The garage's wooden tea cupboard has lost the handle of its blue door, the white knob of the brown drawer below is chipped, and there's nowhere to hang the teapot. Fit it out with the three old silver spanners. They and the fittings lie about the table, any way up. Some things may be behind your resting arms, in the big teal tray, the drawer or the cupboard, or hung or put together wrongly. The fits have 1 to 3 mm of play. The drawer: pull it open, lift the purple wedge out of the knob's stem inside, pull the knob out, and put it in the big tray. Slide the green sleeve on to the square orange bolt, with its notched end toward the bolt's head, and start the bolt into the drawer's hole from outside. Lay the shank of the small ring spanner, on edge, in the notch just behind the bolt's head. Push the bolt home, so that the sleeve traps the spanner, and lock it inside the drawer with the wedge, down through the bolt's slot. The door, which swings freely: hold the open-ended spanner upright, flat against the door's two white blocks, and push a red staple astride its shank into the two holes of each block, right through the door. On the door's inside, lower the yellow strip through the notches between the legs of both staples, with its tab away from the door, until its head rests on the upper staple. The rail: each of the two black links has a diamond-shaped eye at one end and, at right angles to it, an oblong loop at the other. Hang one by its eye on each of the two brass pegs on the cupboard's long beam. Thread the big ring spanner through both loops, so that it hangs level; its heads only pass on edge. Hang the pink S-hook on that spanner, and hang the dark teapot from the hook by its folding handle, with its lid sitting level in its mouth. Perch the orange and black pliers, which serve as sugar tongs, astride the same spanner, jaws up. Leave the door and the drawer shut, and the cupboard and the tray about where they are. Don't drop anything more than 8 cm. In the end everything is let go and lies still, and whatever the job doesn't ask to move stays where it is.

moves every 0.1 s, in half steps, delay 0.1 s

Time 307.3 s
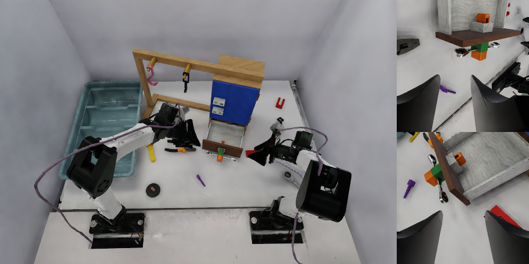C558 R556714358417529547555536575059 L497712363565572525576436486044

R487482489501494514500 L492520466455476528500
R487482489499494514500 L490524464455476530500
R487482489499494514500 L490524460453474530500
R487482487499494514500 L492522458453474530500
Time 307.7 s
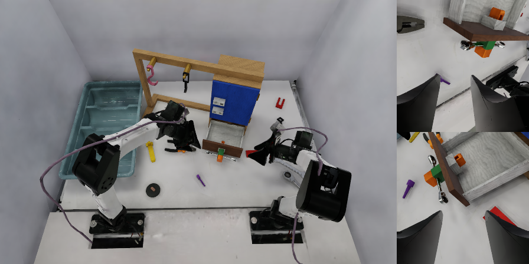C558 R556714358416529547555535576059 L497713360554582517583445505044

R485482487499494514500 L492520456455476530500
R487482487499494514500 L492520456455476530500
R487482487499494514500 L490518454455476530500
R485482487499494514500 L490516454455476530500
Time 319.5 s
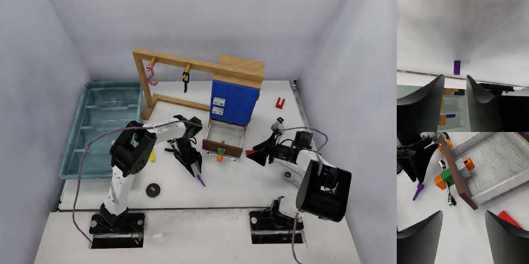C558 R554712357413524544550539577059 L497733339520591464582504557032

L498466510508504494500
L498466510508504494500
L500466510508504494500
L500466510508502496500
L500466510508502496500
L500466510508502496500
L500466510508502496500
L501468512508502494500
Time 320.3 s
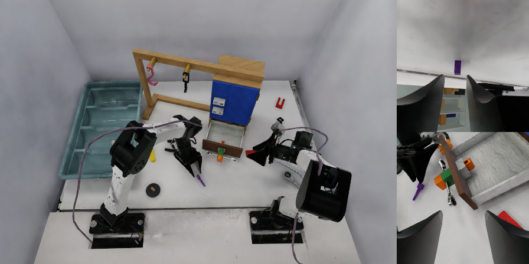C558 R554712357413524544550539577059 L497732339520591464582505557032

L501470512508502494500
L501476512506502496500
L500486510
L500490510
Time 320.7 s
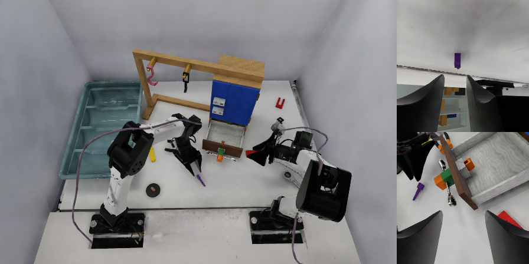C558 R554712357413524544550539577059 L497730339521591465582503557032

L500492510
L500492510
L500492510
L500492510
L500494508
L500496506
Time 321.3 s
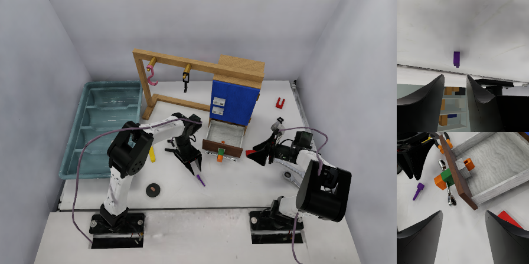C558 R554712357413524544550539577059 L497729340521592466583502556032

L500496502
L500496502
L500502502
L500508500
L502514500500500498500
L502520498
L502526498498500498500
L500526496
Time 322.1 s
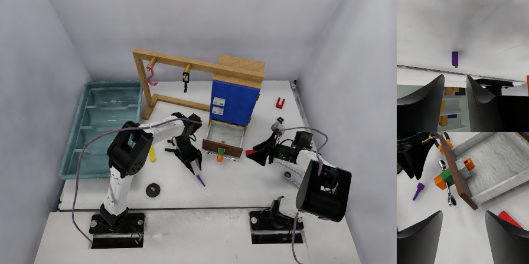C558 R554712357413524544550539577059 L497729340522592467583501556032

L498524492
L496524490
L494524490494500502500
L494524490494500502500
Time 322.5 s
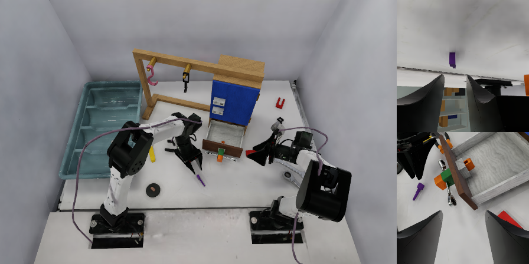C558 R554712357413524544550539577059 L498729341523592467583500556032

L496524490494500502500
L496524490494500502500
L496524490494500502500
L496524490
L496524490494500502500
L496522492
L496518494
L498510496
L498504498
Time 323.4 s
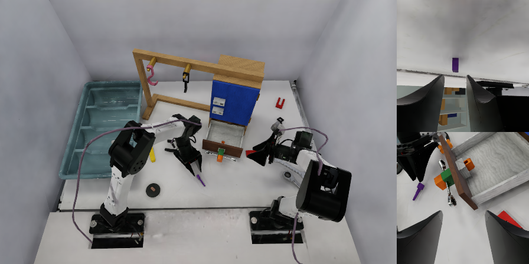C558 R554712357413524544550539577059 L497732340522591465583502556032

hold
L500508498
L500514498
L502518496
L502522496
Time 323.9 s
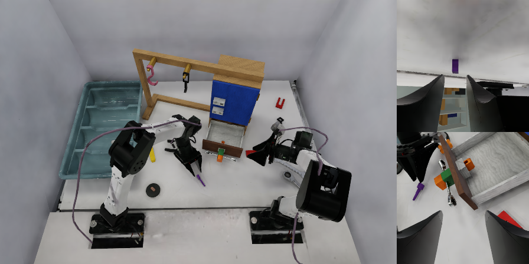C558 R554712357413524544550539577059 L497732340522591465583501556032

L502522496
L504522496
L504522494
L506524494
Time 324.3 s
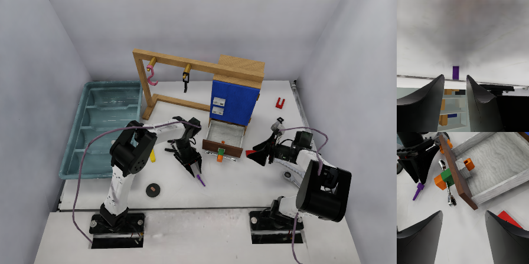C558 R554712357413524544550539577059 L497735340522591465583501556032

L506522492
L504522490
L504522492
L500500500500500500500
hold
hold
hold
hold
L500500500
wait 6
L502506500
L504512498
L504516496
L504522492498502502500
L504522492
L504520492
L502520494
L502520494
L502520494
L502520494
L502520494
L502520494
L502520494
L502520494
L502520494
L502520494
L504524492
L506526492498504500500
L506526492
L504526494
L504526494
L504526494
L504526494
L504526492
L504526494
L504526492
L504526494
L504526492
L504526494
L504526494
L504526494498502500468
L504526492498502500468
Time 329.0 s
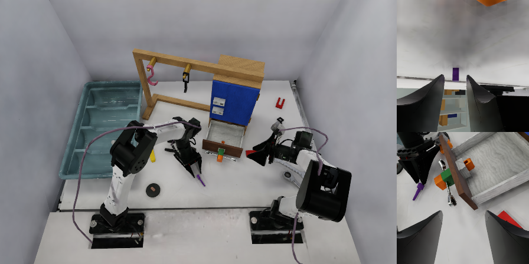C558 R554712357413524544550539577059 L497735340522591465583501556027

L504526492498502500479
L504526492498502500492
L504526494498502500492
L504526494498502500492
L504510494
L504494492
L504470492
L506446494500504500492
L510430502510506500492
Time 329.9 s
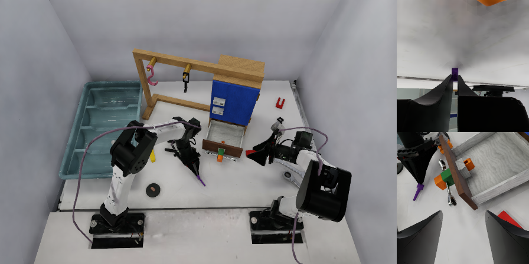C558 R554712357413524544550539577059 L497735339522591465583502556008

L518416509520510501492
L527414519536514502492
L529418527548518506492
L528428533554520507492
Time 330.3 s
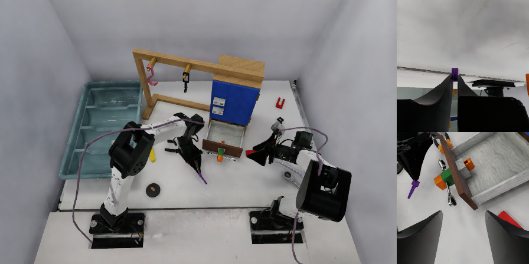C558 R554712357413524544550539577059 L500728340521593470585499553008

L524436537556518509492
L522440543558518509492
L522438545560518509492
L524434549562518509492
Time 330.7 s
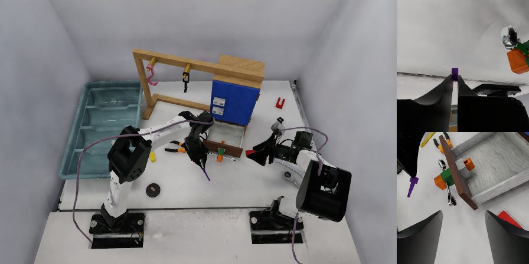C558 R554712357413524544550539577059 L504722343515598488590492544008

L526430551564518507492
L529428555566518505492
L529426557566518505492
L533424561568518503492
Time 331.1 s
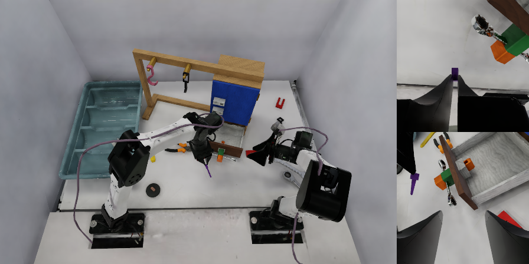C558 R554712357413524544550539577059 L507718346509599508594489532008

L537420564570518501492
L537416564570516501492
L539412566572516499492
L541406566572516499492
